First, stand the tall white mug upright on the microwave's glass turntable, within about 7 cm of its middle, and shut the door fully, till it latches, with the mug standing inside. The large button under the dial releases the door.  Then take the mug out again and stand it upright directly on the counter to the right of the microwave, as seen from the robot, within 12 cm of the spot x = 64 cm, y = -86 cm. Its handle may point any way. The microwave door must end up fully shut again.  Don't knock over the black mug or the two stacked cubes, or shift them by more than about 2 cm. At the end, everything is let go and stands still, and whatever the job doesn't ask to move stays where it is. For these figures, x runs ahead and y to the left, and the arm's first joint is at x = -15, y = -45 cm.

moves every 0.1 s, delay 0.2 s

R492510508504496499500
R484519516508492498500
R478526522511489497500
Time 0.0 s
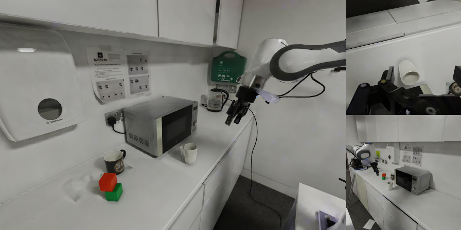C521 R561572395468595498431475432087e679506327

R473532526513487496500
R471533528514485496500
R471530528513485497500
R470529527513484499500
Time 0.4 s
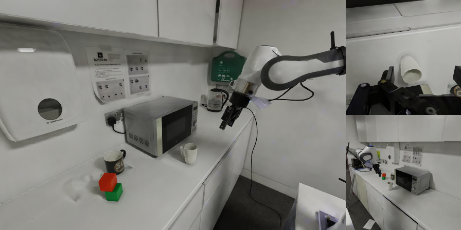C521 R555580401470595505438484423087e673505331

R469528527512484500500
R468528526512483501500
R467530525510483502500
R466531523509482503500
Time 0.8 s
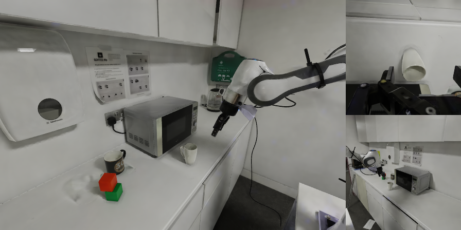C521 R547590408469594511449493414087e665505337

R467530522507483504500
R473521517505487504500
R475517515503488504500
R477512513502489505500
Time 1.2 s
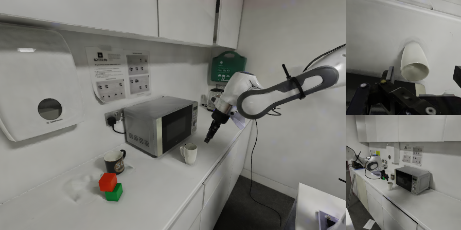C521 R540600413465593513463499407087e657506342

R478510511501490505500
R480509510501492504500
R482507509501493504500
R484505508501494503500
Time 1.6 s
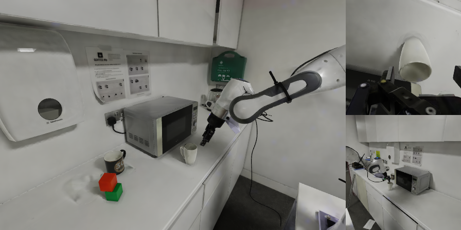C521 R536605415461592511471499404087e652507346

R485504508501494503500
R486503508501495503500
R486503508501495503500
R487503507502495503500
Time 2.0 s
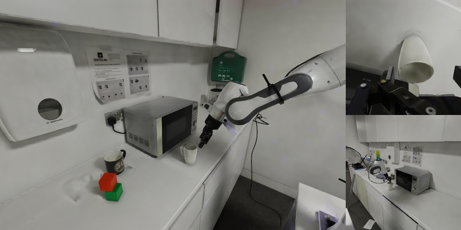C521 R533608416459591509475499403087e649508348

R489502506501496503500
R491500505501497503500
R492498505501498502500
R493496504
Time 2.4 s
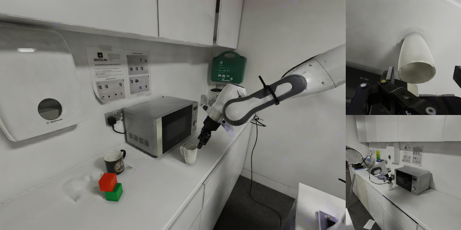C521 R531610417458590508478499402087e648509349

R493495504
R494496504
R495497503
R496499503
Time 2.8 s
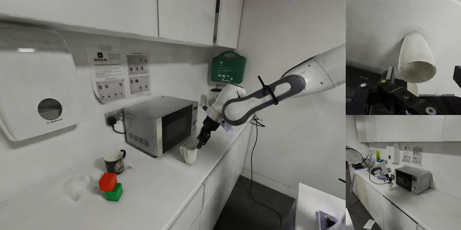C521 R531609417457590509479499402087e647509350

R498500502
hold
hold
hold
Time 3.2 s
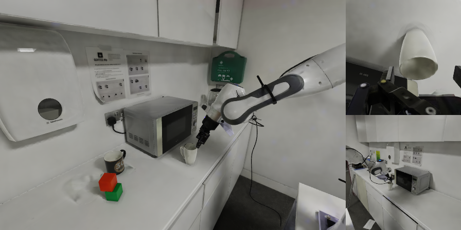C521 R530609418457590509480500402087e647509350

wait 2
R495511501
R491521502
R490524502
R489526503
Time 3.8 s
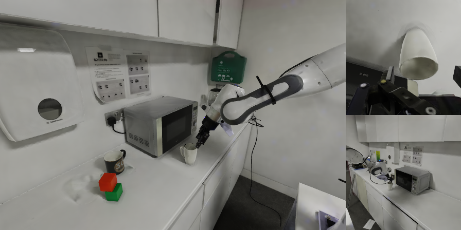C521 R529610418456590509479500402087e645510351

R488523503
R489519503
R489515502
R491511501
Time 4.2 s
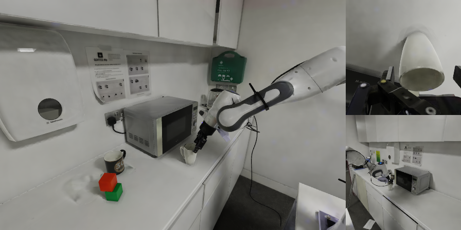C521 R526618419457590509479500402087e641512353

R492508501
R493507500
R493508500
R493508499
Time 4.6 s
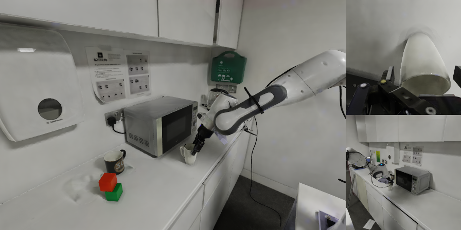C521 R525621420457590509479500402087e638513355

R493509499
R494506499
R495503498
R496501498
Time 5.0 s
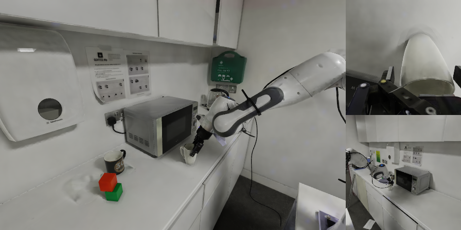C521 R524624420457590509479500402087e636514356

R497500498
R498499498
R498500498
R498500498
hold
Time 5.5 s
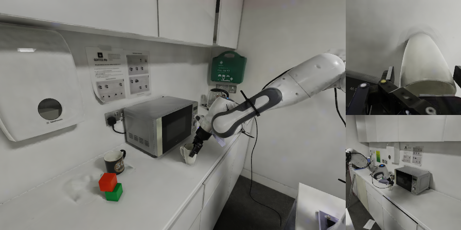C521 R523624420457590509479500402087e636515356

hold
R501500502
R501500502
hold
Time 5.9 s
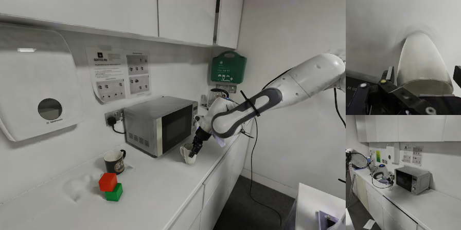C521 R522624420457590509480500402087e636515357

hold
hold
hold
R500500500500500500460
R501500500500500500460
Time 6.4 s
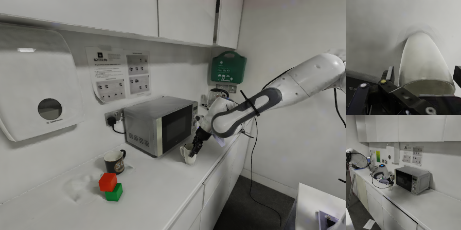C521 R523624420457590509479499402087e636515357

R501500500500500500460
R501500500500500500460
R501500500500500500460
R501500500500500500460
